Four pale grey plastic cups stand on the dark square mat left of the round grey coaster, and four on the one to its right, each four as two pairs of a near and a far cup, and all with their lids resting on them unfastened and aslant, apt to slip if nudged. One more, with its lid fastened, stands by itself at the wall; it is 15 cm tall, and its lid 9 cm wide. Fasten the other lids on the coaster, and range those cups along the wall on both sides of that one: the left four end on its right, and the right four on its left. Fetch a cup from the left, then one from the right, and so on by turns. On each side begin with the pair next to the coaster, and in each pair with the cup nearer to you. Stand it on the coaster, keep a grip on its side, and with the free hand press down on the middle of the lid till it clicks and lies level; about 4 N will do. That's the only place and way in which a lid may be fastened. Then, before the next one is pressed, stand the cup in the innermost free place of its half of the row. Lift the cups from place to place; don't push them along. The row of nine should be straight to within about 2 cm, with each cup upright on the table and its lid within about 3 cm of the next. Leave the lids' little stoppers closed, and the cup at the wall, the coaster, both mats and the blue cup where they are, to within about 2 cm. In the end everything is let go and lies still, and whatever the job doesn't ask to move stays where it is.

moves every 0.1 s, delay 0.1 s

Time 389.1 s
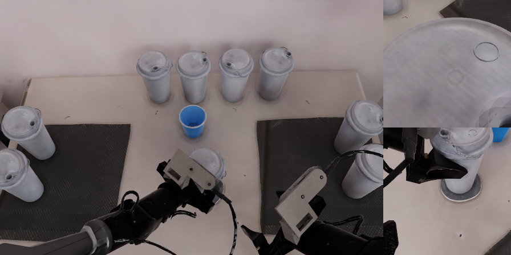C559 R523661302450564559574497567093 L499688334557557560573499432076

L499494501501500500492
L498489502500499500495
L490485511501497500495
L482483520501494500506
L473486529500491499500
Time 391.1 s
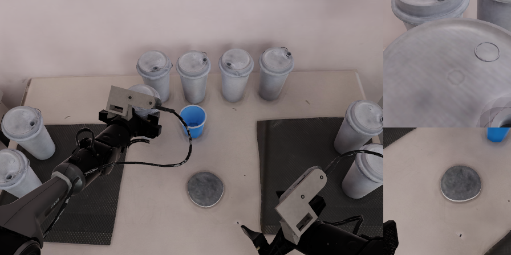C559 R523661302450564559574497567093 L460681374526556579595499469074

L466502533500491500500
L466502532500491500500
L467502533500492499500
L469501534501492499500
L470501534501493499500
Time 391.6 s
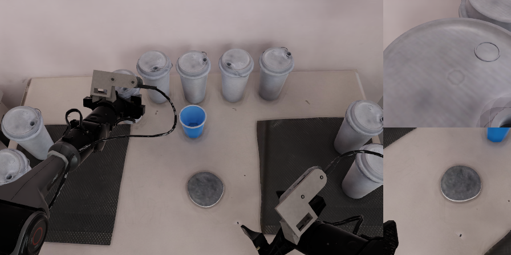C559 R523661302450564559574497567093 L448683388516557581598499481074

L476501535501494500500
L482501533501495500500
L487499529501497500500
L490497524502497500500
L493494515
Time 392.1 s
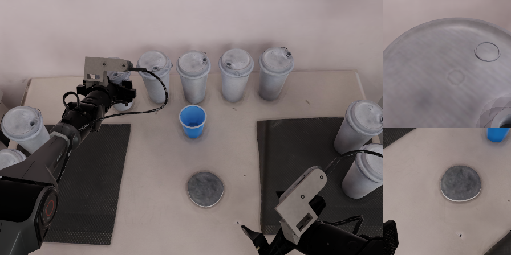C559 R523661302450564559574497567093 L440687401510558581599499488074

L494494512
L495495511
L495494511
L496494510
L496495507
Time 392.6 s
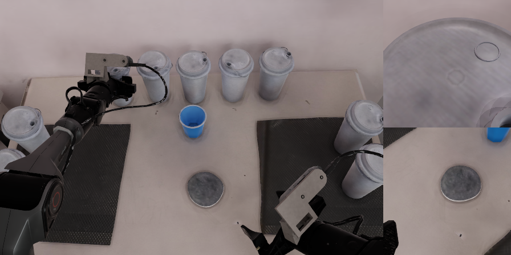C559 R523661302450564559574497567093 L439689406509557582599499489074

L496498505
L496501503
L496503502
L496502501
L496502500
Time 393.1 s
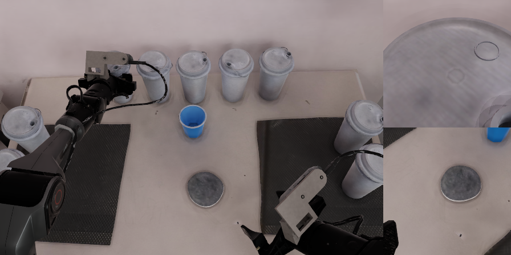C559 R523661302450564559574497567093 L439689408510556583599499489074

L496502499
L496502499
L496502499
L496502499
L496502499
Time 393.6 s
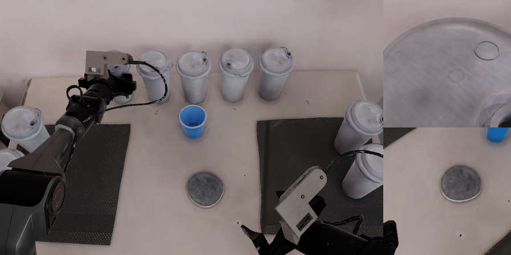C559 R523661302450564559574497567093 L439689408510555583599499489074

L497502499
L497502499
L498502499
L498502499
L499502499
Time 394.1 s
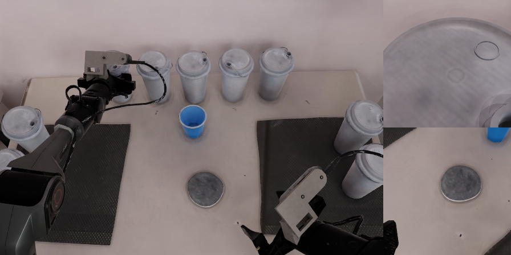C559 R523661302450564559574497567093 L439689409509555583599499489074

L500502499
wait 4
L500501499499500500520
L500501499499500500520
L501499500500500500512
L503488503503501500500
L503481499504501500500
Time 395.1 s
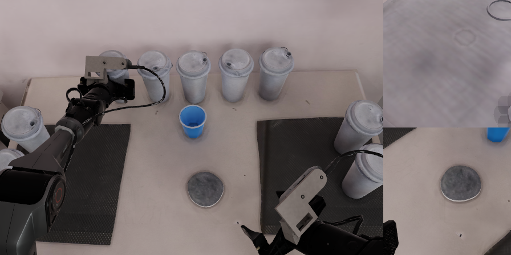C559 R523661302450564559574497567093 L437694407508559580600499490093

L503478493504501500500
L502476486504500499500
L501476483504500499500
L501477477504500499500
L500479473504500499500
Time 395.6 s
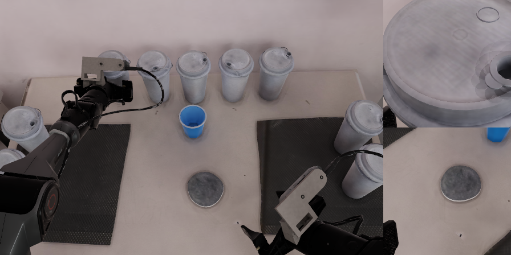C559 R523661302450564559574497567093 L437690402508558581599500490093

L498482466504499499500
L497485462504499500500
L496487460504498500500
L495489460504496500500
L494491460504494500500
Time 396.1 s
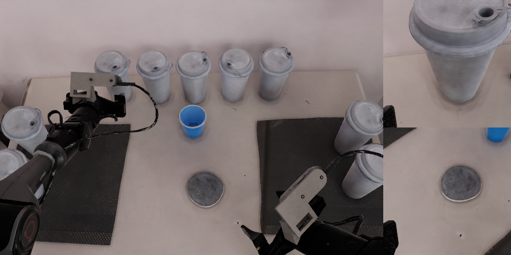C559 R523661302450564559574497567093 L435684386508556582600499491093

L493492460503492500500
L497496473502494500500
L496499473501493500500
L494503468500492500500
L492505460499491500500
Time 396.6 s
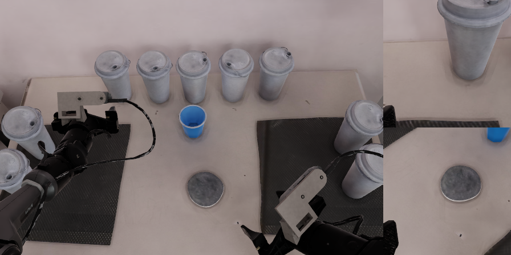C559 R523661302450564559574497567093 L431679372500553585600499501093

L495506471499494501500
L495509471499494501500
L495512467498494501500
L493515460497493501500
L495514471497495501500
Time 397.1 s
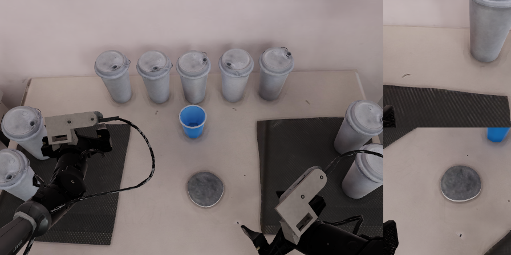C559 R523661302450564559574497567093 L427678357490551586599498513093

L495516471497496502500
L494519468497496502500
L493521461497495502500
L495519472497496502500
L492519472497497502500
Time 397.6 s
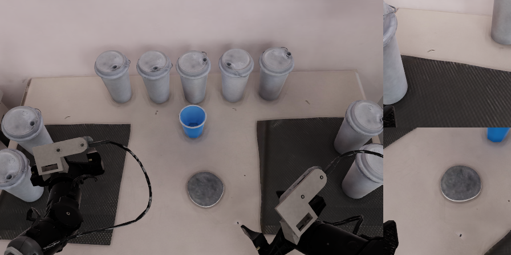C559 R523661302450564559574497567093 L422679343482550585597498522093

L489520470497497502500
L486522464497496502500
L491519474496498502500
L485517477497498503500
L479516477497499503500
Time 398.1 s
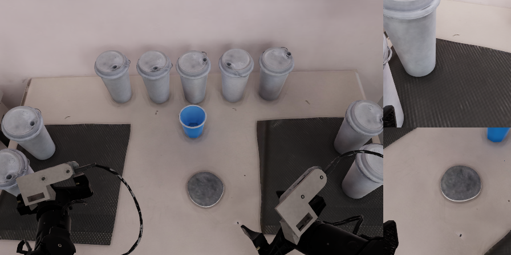C559 R523661302450564559574497567093 L416681330476548584595496530093

L473518473497499504500
L481517482496500504500
L483517487495502504500
L482515492495502503500
L481515492495502503500
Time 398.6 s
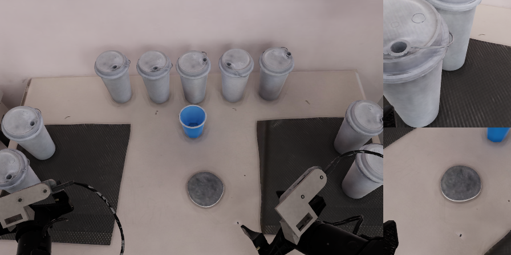C559 R523661302450564559574497567093 L405682322471544585594496535093

L485516493494503503500
L489517495494503502500
L493517497494503501500
L494516498494502500500
L494515498494502500500
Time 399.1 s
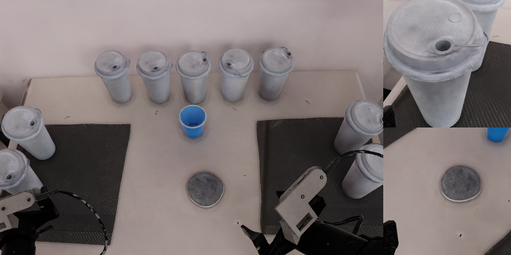C559 R523661302450564559574497567093 L399682319470542586594498534093

L493515498494501500500
L493516498494501500500
L492515498495500499500
L493515499495500498500
L497515500495501498500
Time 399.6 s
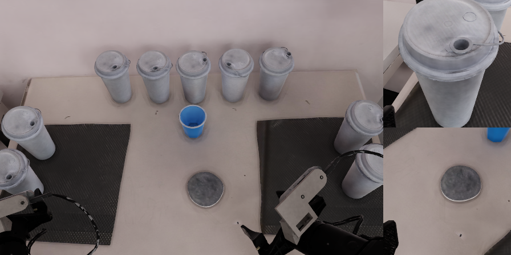C559 R523661302450564559574497567093 L396682318470542586594499533093

L499515501495501498500
L500515501495500498500
L499514501495499498500
L499514501495499498500
L500513502496500498500
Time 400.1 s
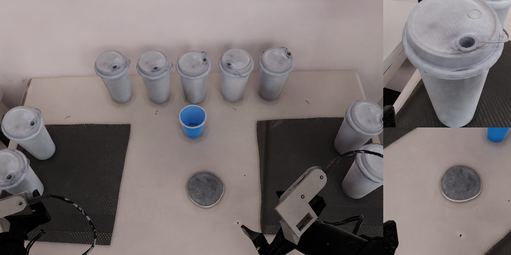C559 R523661302450564559574497567093 L395683317470543585594500534093

L500509502497500498500
L501505501
L501502501
hold
hold
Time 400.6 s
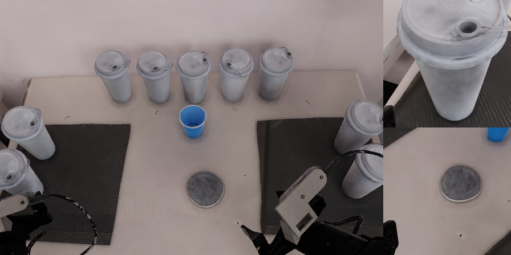C559 R523661302450564559574497567093 L395686318471546584594499534093

hold
hold
L497502505502500501500
L495505511503500501500
L491510520506500501500
L489512525507500502500
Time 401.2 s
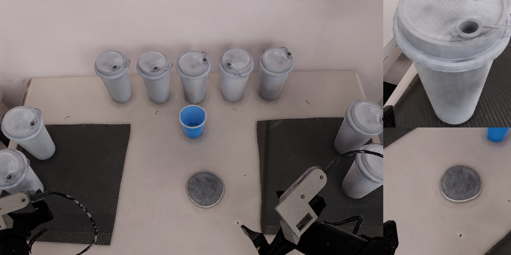C559 R523661302450564559574497567093 L394687320471545584594499533093

L491508521507500502500
L492503519507500502500
L492500518506499501500
L492499517506499501500
L492498515505499501500
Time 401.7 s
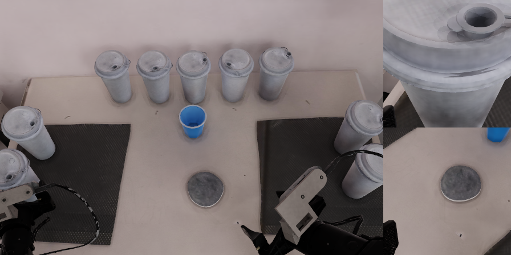C559 R523661302450564559574497567093 L391693328471541586594498533093

L494497513505499501500
L495495509504499501500
L496494507504499501500
L496493508504500501500
L496494509504500501500
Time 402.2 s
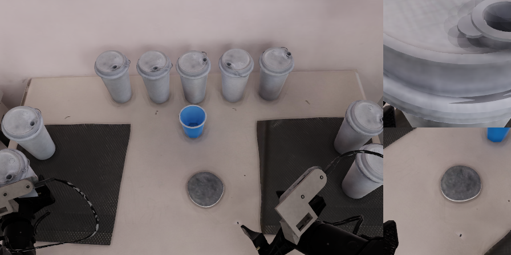C559 R523661302450564559574497567093 L389695332470539587594498534093

L496494510505500501500
L498493508504500501500
L498491505504500501500
L499490503504500501500
L499491502504500501500
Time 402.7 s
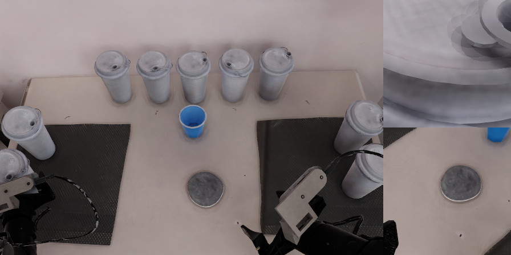C559 R523661302450564559574497567093 L389696334469538587594498534093

L499490502503500501500
L499490502503500501500
L499491501503500501500
L500493501
L500495501
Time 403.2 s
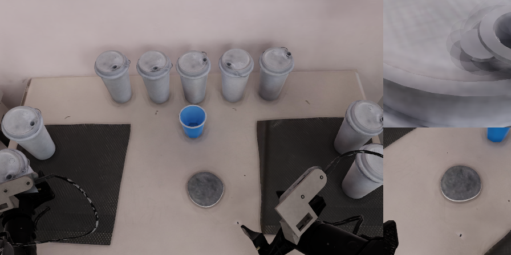C559 R523661302450564559574497567093 L389695335469537588594498534093

L500496500
L500498500
hold
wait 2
R500500500500500500495 L500499500500500500495
R500500500500500500495 L500499500500500500495
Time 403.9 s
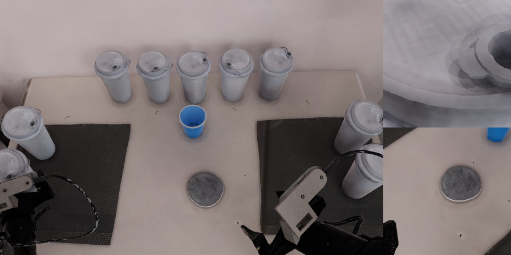C559 R523661302450564559574497567092 L389694335469536588594498534092

R500500500500500500492 L500500500500500500492
R500500500500500500492 L500501500500500499492
R500500500500500500492 L500501500500500499492
R500500500500500500492 L500500500500500499492
R500500500500500500492 L500500500500500500492
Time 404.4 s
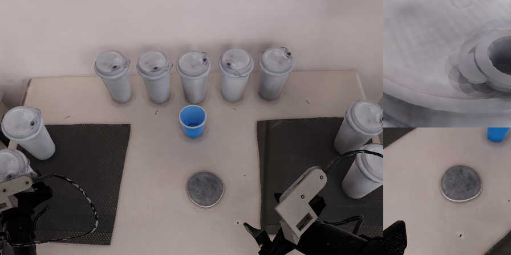C559 R523661302450564559574497567078 L389694335469535588594497534079

R500500500500500500492 L500500500500500500492
R500500500500500500492 L501495499500500500492
R500500500500500500492 L502490499500501500492
R500500500500500500492 L511487497499504500492
R500500500500500500492 L519489496498507500495
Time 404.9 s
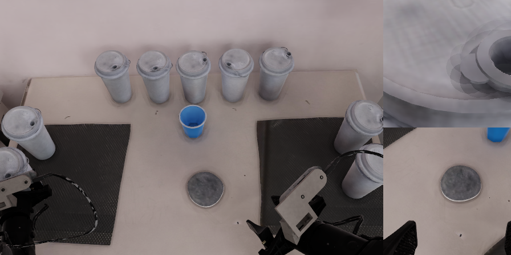C559 R523661302450564559574497567063 L389691335470534589594497533070

R500500500500500500492 L531493494497512500495
R500500500500500500492 L540498491497515499506
R500500500500500500492 L537502492496514499500
R500500500500500500492 L539503493497515499500
R500500500500500500492 L541503494497515500500
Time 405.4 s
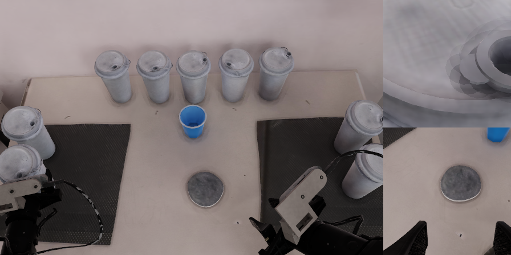C559 R523661302450564559574497567048 L401686334485533593598497517070

R500500500500500500492 L539504495497514500500
R500500500500500500492 L540504496496515500500
R500500500500500500492 L542504497496516500500
R500500500500500500492 L539505497496515500500
R500500500500500500492 L540505498497515500500
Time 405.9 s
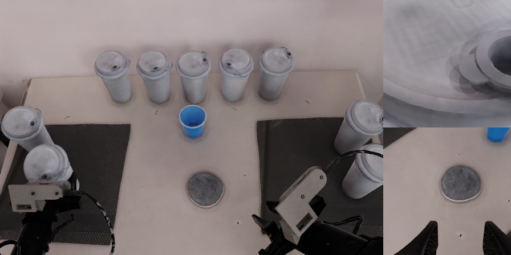C559 R523661302450564559574497567033 L417684333505533594600498495070

R500500500500500500492 L541505499497516500500
R500500500500500500492 L538504500497514500500
R500500500500500500492 L539502501498515500500
R500500500500500500492 L541501501498515500500
R500500500500500500492 L537502501498514500500
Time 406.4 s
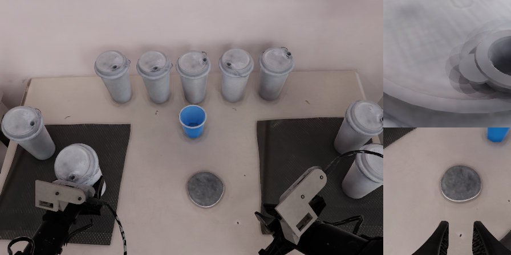C559 R523661302450564559574497567019 L434684333526534591596498473070

R500500500500500500493 L538503502498515501500
R500500500500500500494 L540504502497515501500
R500500500500500500495 L537506502497514501500
R500500500500500500495 L538507502497514501500
R500500500500500500495 L540507502497515501500
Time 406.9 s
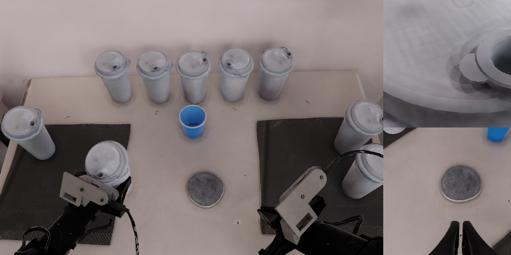C559 R523661302450564559574497567004 L450682333546533583588499452070

L537506502497514500500
L538505503497514500500
L540505503498515501500
L535505503498513501500
L536505502498513501500
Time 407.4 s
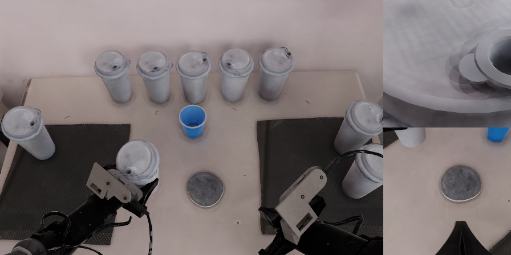C559 R523661302450564559574497567000 L467682334563533570575499434070

L539505503498514500500
L529505503498511500500
L529504503498511500500
L533503503499512500500
R495499505499501501500 L537503503499513500500
